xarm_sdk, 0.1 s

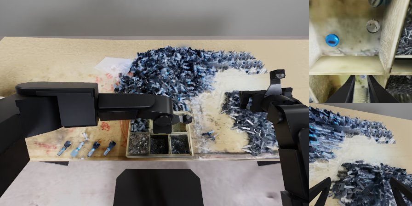R 511 -352 140, 82 -12 -56, -2 -98 18, 99. L 413 -1 21, 0 1 -100, -100 0 0, 20. Base. Camera 217 23 567, 50 1 -87, 1 -100 0
right.set_servo_cartesian([510.5, -351.9, 139.8, 162.4, -54.0, 13.4])
right.set_gripper_position(843)
left.set_servo_cartesian([413.5, -1.0, 21.3, 180.0, 0.3, -90.0])
left.set_gripper_position(173)
base.move(0.0, 0.0, 0.0)

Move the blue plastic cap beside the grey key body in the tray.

right.set_servo_cartesian([510.7, -351.7, 139.6, 162.4, -54.2, 13.4])
left.set_servo_cartesian([414.3, -1.4, 44.5, 180.2, 0.8, -89.7])
left.set_gripper_position(174)
